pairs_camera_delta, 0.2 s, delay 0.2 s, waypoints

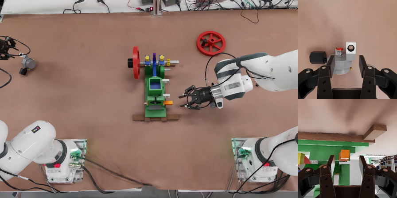R 182 14 1001, -84 26 47, 12 94 -31, 47. L -816 -279 1085, -6 8 100, 38 -92 9, 46. Camera 1042, -3 -33 -94

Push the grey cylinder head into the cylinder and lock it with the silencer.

R: position x=+7 y=+13 z=-69 rotation rx=+5.3 ry=-6.1 rz=-27.1 grip=+41 | L: position x=+7 y=-2 z=+30 rotation rx=+2.6 ry=+2.3 rz=+0.8 grip=-1
